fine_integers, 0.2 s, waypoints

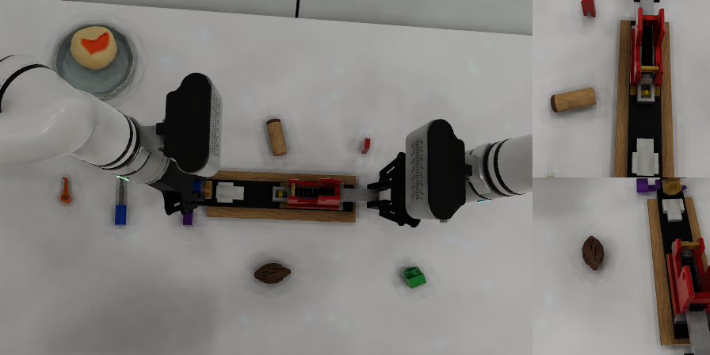R 327 -116 34, -1 50 -87, 100 1 0, 16. L 324 116 49, 1 -27 -96, -100 -1 0, 18. Camera 159 19 910, 21 1 -98, 5 -100 0
32736,-11585,3386,-19137,-19372,-5146,1590,32434,11630,4924,20868,-20725,2861,1795

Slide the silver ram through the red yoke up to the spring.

32734,-10993,3384,-19106,-19416,-5177,112,32433,11635,4924,20862,-20700,2884,864
